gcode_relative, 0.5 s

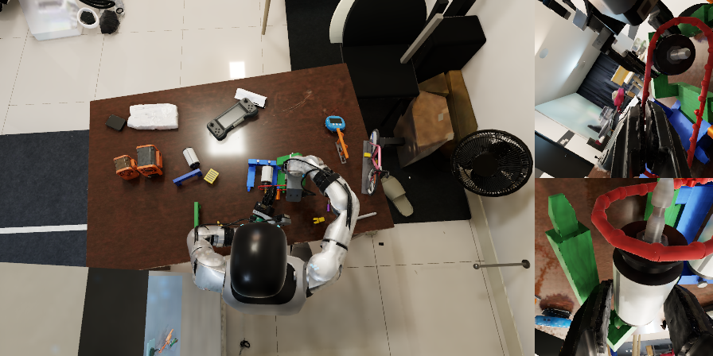R 355 -80 86, 27 5 -96, 10 99 7, 40. L 286 -17 82, 90 -40 16, -5 -47 -88, 4. Camera 1 -12 1078, 31 2 -95, 1 -100 -1

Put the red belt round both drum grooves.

T1 G91 G1 X0.0 Y0.0 Z0.0 A0.0 B0.0 C0.0 S28.7
T2 G91 G1 X5.2 Y0.0 Z0.3 A0.1 B0.0 C0.1 S0.0
